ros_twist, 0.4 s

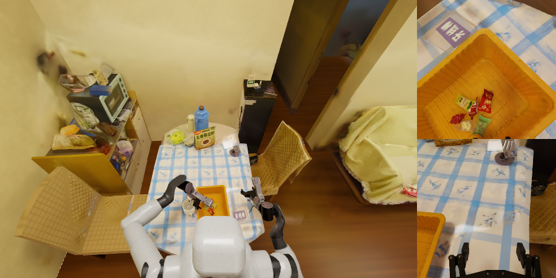R 454 -246 166, 79 16 -59, 18 -98 -2, 71. L 395 64 95, -8 -37 -92, -82 56 -15, 42. Camera -78 46 1254, 68 -3 -74, -3 -100 1

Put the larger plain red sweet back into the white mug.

right_twist: {linear: {x: 0.000, y: 0.000, z: 0.000}, angular: {x: 0.00, y: 0.00, z: 0.00}}
right_gripper: {position: 0.071}
left_twist: {linear: {x: -0.048, y: -0.121, z: -0.053}, angular: {x: 0.70, y: -0.32, z: -0.79}}
left_gripper: {position: 0.051}
